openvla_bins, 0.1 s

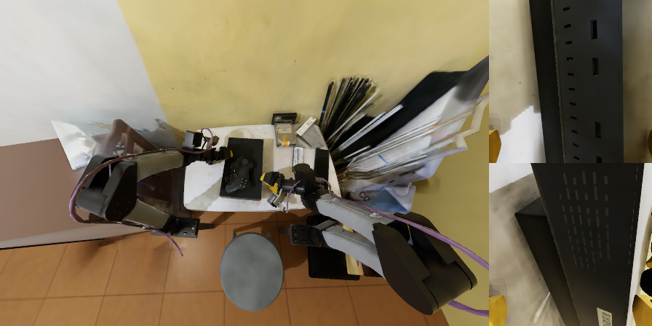R 102 94 637, -80 -3 60, -49 -54 -68, 77. L -98 -30 699, 76 4 64, 64 -21 -74, 92. Camera 874, -3 -41 -91

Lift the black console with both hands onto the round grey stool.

122 127 129 132 129 125 208 133 128 128 128 128 128 255
